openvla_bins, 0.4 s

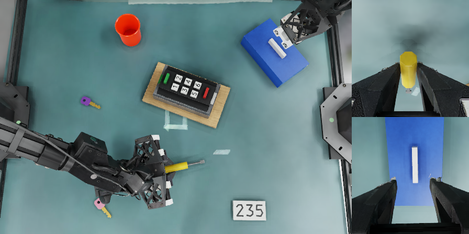R 255 -190 683, -17 5 98, 81 -56 17, 34. L -14 123 730, 42 8 90, -21 -96 19, 15. Camera 769, -1 -21 -98

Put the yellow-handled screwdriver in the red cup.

128 128 128 128 128 128 134 118 102 103 107 116 89 0
